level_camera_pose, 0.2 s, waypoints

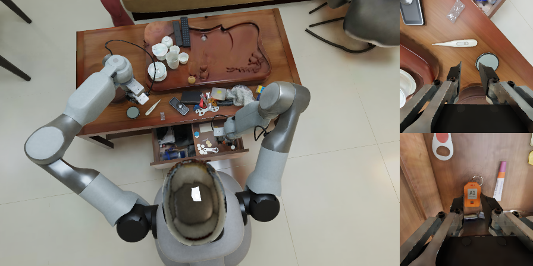R 160 1231 268, 1 100 0, -5 1 100, 25. L -296 989 422, 0 100 0, -67 0 -74, 28. Camera 1398, 0 97 25, 100 0 0
R540808317501600500495501600025 L426747355500600500433500426028

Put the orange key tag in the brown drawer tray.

R540810317500600500495500600013 L426747355500600500433500426027
